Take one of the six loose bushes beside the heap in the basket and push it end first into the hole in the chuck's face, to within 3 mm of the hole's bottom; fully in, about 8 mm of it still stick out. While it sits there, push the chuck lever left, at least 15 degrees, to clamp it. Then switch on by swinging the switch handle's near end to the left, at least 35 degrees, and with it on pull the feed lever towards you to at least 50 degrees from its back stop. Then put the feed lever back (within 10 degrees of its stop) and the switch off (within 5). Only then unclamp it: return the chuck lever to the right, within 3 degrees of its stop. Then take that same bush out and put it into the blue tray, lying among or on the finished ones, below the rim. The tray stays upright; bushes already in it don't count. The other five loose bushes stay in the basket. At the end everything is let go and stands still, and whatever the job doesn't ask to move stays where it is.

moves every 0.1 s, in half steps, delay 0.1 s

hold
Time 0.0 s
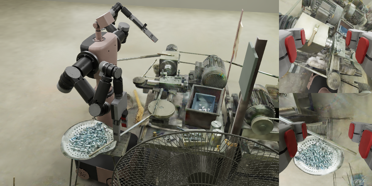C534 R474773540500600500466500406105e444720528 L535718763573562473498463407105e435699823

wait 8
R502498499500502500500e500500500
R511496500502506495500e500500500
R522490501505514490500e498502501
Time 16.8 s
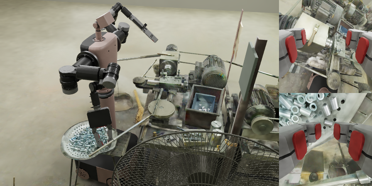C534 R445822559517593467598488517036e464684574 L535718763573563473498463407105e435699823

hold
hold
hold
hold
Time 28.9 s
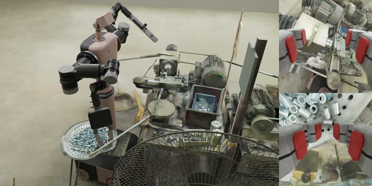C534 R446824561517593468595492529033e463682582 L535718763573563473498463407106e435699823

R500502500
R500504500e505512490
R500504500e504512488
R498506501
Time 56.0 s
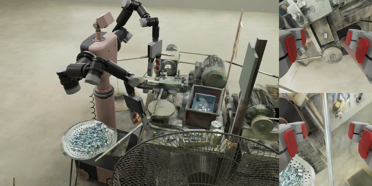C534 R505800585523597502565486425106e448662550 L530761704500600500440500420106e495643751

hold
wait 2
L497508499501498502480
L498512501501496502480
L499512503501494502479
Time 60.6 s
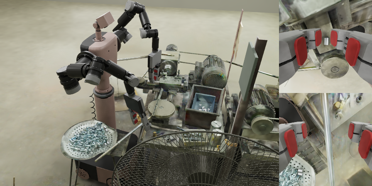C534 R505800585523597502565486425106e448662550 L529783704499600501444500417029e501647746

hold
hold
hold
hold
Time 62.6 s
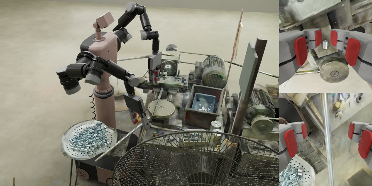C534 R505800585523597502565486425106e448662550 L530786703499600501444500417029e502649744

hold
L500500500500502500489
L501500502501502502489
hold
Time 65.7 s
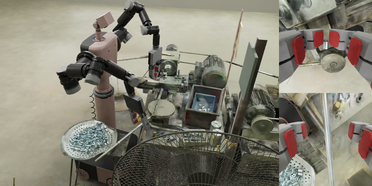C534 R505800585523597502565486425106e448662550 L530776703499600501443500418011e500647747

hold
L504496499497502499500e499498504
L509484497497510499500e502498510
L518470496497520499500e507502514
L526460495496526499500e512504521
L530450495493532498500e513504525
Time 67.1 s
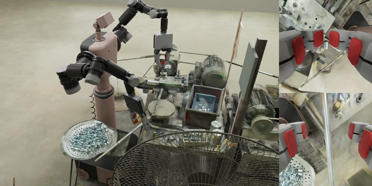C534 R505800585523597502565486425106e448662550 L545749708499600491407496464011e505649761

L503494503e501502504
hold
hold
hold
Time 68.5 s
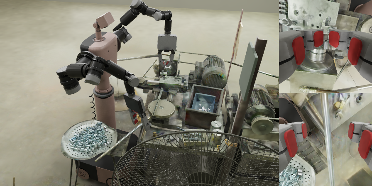C534 R505800585523597502565486425106e448662550 L554754715500600496401500510011e510653759

L517522517504534499500e511510494
L514516514504526499500e509508495
L507510508504514501500e506508494
L501504504e503504497
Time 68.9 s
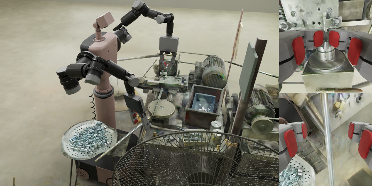C534 R505800585523597502565486425106e448662550 L558758718500600500405500532011e512655758

hold
hold
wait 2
L501508502
L501512502
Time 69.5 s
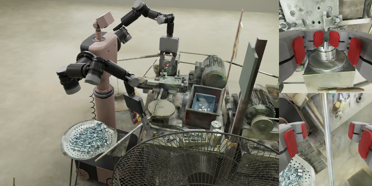C534 R505800585523597502565486425106e448662550 L558759719500600500406500533011e513656757

L501510502
L501510502
L501512502
L501510502499502498500
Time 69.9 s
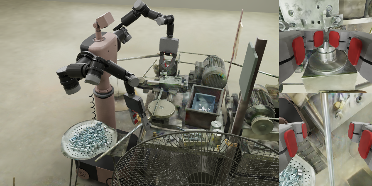C534 R505800585523597502565486425106e448662550 L558761719500600500406500534011e513656758

L501508502
L501506502
L500506500
L500506500
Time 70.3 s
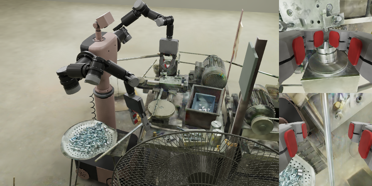C534 R505800585523597502565486425106e448662550 L558763719500600500406500535011e513656759

L500506500
L500506500
L500506500
hold
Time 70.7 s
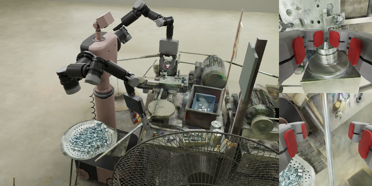C534 R505800585523597502565486425106e448662550 L558764719501600500406501535011e513656759

L500504500
L500504500
L500504500
L500504500
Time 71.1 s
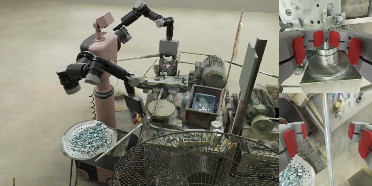C534 R505800585523597502565486425106e448662550 L558765719501600500406501535011e514656759

L500506500
L500506500
L500504500
L501504502
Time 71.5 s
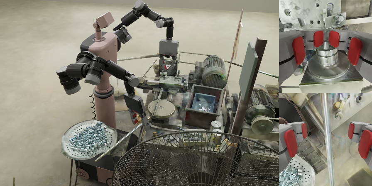C534 R505800585523597502565486425106e448662550 L558766719501600500406501535011e514657759

L500502500
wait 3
L501502502
L501506502502498499500
L501508502
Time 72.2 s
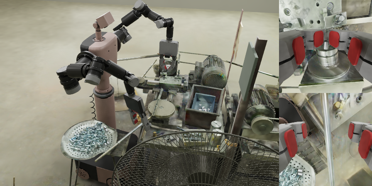C534 R505800585523597502565486425106e448662550 L558767719501600500406501534011e514657759

L500510500
L500506500
L501506502
L500508500
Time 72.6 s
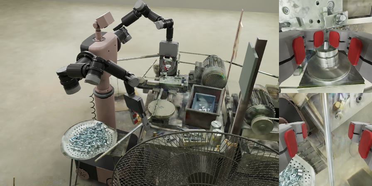C534 R505800585523597502565486425106e448662550 L558768719501600501406500534011e514657759

L498508501
L501506502
L501506502
L500506500
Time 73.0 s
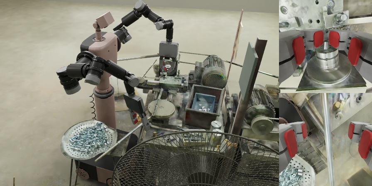C534 R505800585523597502565486425106e448662550 L558770719501600501406500534011e514657759

hold
L500504500
L500504500
L500504500
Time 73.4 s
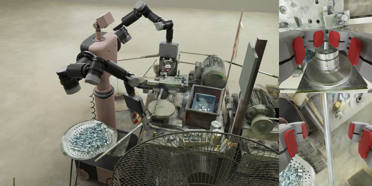C534 R505800585523597502565486425106e448662550 L558771719501600501406500534011e515658759

L501506502
L501504502
L500502500
L500504500
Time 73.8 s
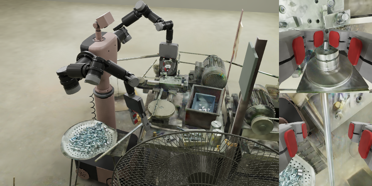C534 R505800585523597502565486425106e448662550 L558771719501600501406500534011e515658759

L500506500
L500506500
L500504500
L501502502
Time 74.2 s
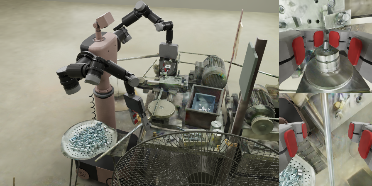C534 R505800585523597502565486425106e448662550 L558772719501600501406500534011e515658759

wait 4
L501502502
L503502501
L503500503
L501500504
L499500503
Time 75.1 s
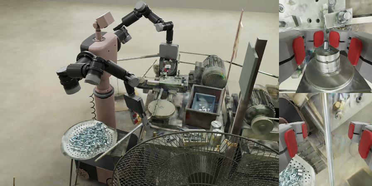C534 R505800585523597502565486425106e448662550 L558773720501600501406500534011e515658759

L499500503
L499500504
L499500504
hold
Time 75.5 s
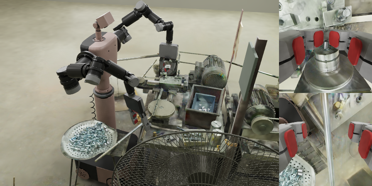C534 R505800585523597502565486425106e448662550 L558773721501600501406500534011e515658760

hold
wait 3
L501500504
L504500505
L504500505
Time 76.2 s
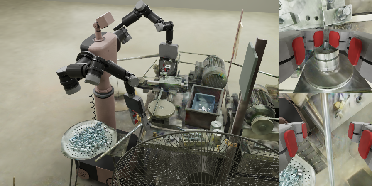C534 R505800585523597502565486425106e448662550 L558773721501600501406500534011e515658760

L501502504
L501502504
L503500501500494500500
L504500501500488500500
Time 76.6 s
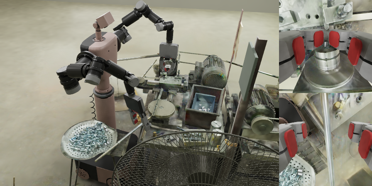C534 R505800585523597502565486425106e448662550 L559773722501600501405500533011e515658761

L504500501500486500500
L504500499500490500500
L503502501500494500500
L501502504500494500500
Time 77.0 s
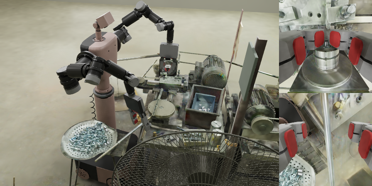C534 R505800585523597502565486425106e448662550 L559773722500600501403500525011e516658760

L502500506
L504500505500496500500
L503500503
L501500504499496498500
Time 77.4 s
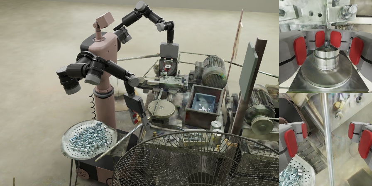C534 R505800585523597502565486425106e448662550 L560773722500600501403500523011e516658761

L501500504
hold
hold
hold
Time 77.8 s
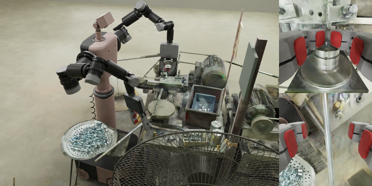C534 R505800585523597502565486425106e448662550 L560773722501600500402501521011e515658761

L501500502
L501500504
L499500504
L499500504
L499500504
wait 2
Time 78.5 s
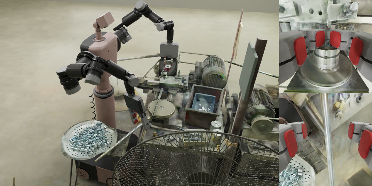C534 R505800585523597502565486425106e448662550 L560773723501600500402501521011e515658762

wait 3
L501500502501500502521
L501500502501500502521
L502502499500500500507
L500500500
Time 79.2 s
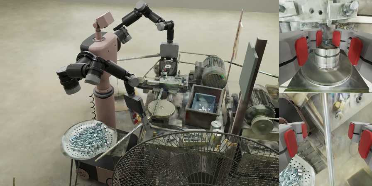C534 R505800585523597502565486425106e448662550 L560773723501600500402501521030e515658762

hold
hold
L499500496500500500540
L497500492500500500540
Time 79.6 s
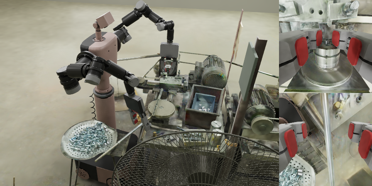C534 R505800585523597502565486425106e448662550 L560773723501600500402501521042e515658762

L501500496500500500540
L499500498500500500536
L497498497500500500518
L498494494501502502500
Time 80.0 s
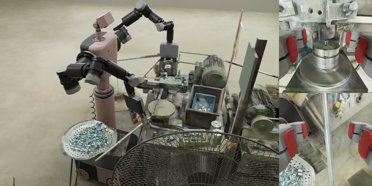C534 R505800585523597502565486425106e448662550 L560773723501600501402501521104e515658761

L497492492
L497494491500502500500
L495486493
L496474495
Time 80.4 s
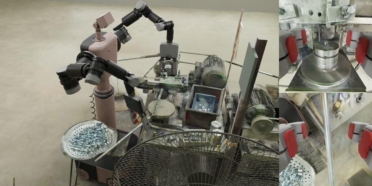C534 R505800585523597502565486425106e448662550 L560772722501600501402501522105e515658760

L497476497
L497476497
L497472497
L498476494
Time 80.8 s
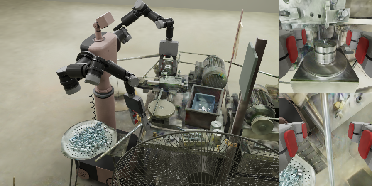C534 R505800585523597502565486425106e448662550 L559767722501600502402501521105e513656760

L496476495
L497474497
L497472497
L497480497
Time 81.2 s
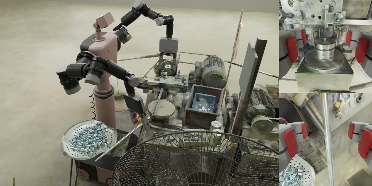C534 R505800585523597502565486425106e448662550 L558761721501600502402501521106e512655759

L497480497
L494474496
L496472495
L497480497
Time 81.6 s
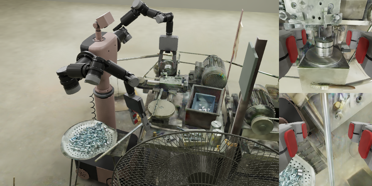C534 R505800585523597502565486425106e448662550 L558756721501600502402501521106e511654758

L499492496
hold
hold
hold
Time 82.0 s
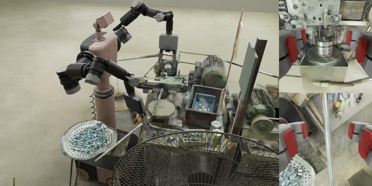C534 R505800585523597502565486425106e448662550 L558754721502600501402501521106e510653758

hold
hold
hold
hold
